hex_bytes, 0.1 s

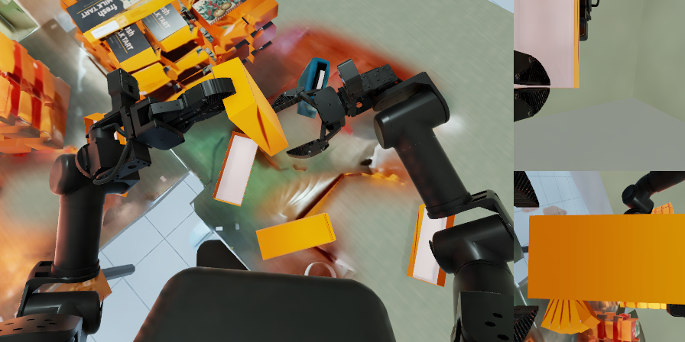R 42 627 241, -90 31 -32, -32 6 95, 105. L -44 405 229, 90 -31 32, -32 -95 -3, 2. Camera 973, 0 97 24, 100 0 0

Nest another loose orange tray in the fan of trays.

8008008008008008000007FF8387D3800800800FFF
